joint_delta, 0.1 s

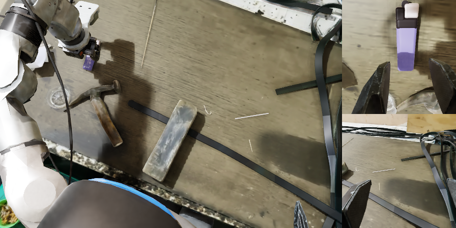R joints 17 -14 -71 -38 21 46 83, 164 -280 150, 89 39 -24, 39 -92 -6, 82. L joints -82 63 -72 49 -112 86 20, 287 279 34, 0 0 -100, 14 -99 0, 39. Camera 111 -12 675, 19 8 -98, 39 -92 0

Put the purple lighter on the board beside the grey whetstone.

L521503504488513475481501
